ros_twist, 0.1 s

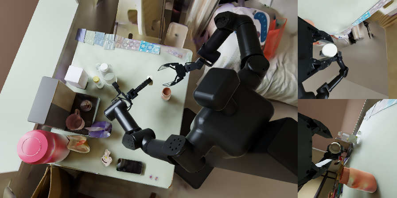R 362 -70 207, 53 83 -19, -83 46 -32, 88. L 403 -22 200, -16 -99 4, -29 8 95, 60. Camera 118 314 1457, 16 -19 -97, -76 -65 0

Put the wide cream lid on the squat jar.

right_twist: {linear: {x: 0.009, y: -0.025, z: 0.050}, angular: {x: -0.79, y: 0.02, z: 0.67}}
right_gripper: {position: 0.087}
left_twist: {linear: {x: -0.134, y: -0.034, z: -0.033}, angular: {x: 0.36, y: -1.03, z: -0.53}}
left_gripper: {position: 0.019}
